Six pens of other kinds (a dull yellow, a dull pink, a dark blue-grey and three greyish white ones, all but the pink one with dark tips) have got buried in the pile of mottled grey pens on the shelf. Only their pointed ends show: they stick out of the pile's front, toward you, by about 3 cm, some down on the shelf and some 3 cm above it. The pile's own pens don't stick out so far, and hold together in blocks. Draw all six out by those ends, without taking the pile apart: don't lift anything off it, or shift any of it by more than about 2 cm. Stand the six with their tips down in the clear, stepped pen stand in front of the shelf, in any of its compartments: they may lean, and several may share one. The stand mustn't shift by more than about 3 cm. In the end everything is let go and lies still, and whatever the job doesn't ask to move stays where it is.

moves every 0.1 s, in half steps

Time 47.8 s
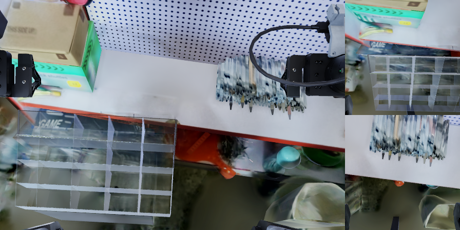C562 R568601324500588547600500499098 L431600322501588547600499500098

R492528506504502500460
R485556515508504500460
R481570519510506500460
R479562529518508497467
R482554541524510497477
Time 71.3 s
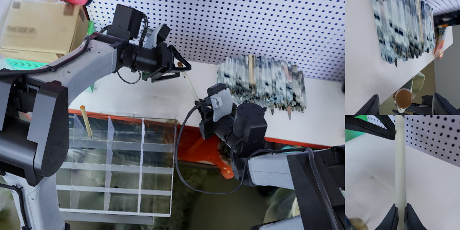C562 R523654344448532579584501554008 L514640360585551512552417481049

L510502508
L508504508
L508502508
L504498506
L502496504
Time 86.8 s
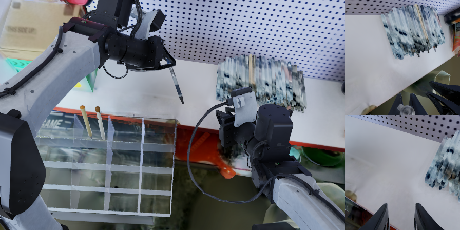C562 R539650335469551580594504534026 L505627354573564526568438461008

R558518497478532497500 L420490466529494531492
R562522497474534497500 L416486464536496532492
R554516500478530497500 L426492467529494529492
R558516501478532497500 L420492466533494531492
R560526499474534497500 L416494464538494532492
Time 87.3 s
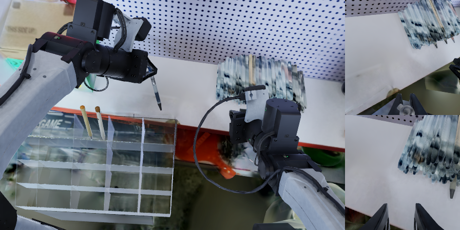C562 R548652335483561578598505518026 L493625346562569537576456453008

R554526498478530497500 L427502471531494529492
R556528499478532495500 L425496471535494528492
R560528501476534495500 L423496474539496530492
R552524504480530497500 L431502475533494527492
R548522506482530497500 L435502475531494523492
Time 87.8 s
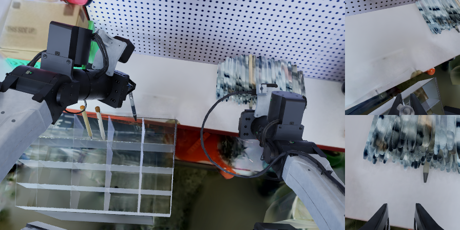C562 R558656335497571571600504501026 L482626338552570549582477447008

R540522504484526497500 L445502480527496519492
R538524508484526497500 L445512476523496517492
R536520508486524497500 L451508480521496513492
R530516507488520497500 L459504486519496511492
R522516509492516498500 L472500495514494507492
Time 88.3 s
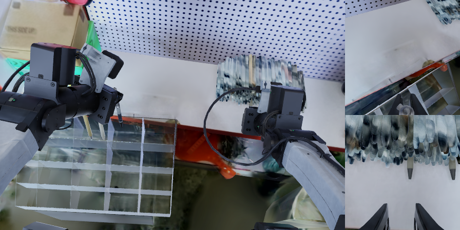C562 R562659337504576565600502491026 L475628332547570554583486446008

R519516511496512498500 L480498501512494505492
R515518513498510498500 L482498505510494506492
R513514517500508498500 L484498505510494504492
R513510523504508498500 L484498505508494504492
R513506525504508498500 L486498503508494504492
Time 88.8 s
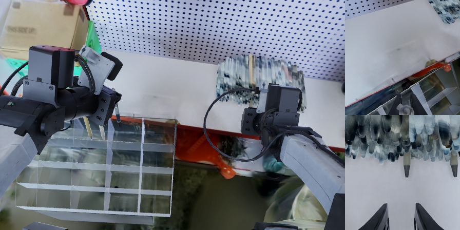C562 R563663338506579561599501489026 L474628332546569556583489446008

R511502526506506498500 L486496505508496502492
R511496522506506500500 L490496504506496502492
R511494516506506500500 L494498504
R511494514506506500500
R507496512504506500500
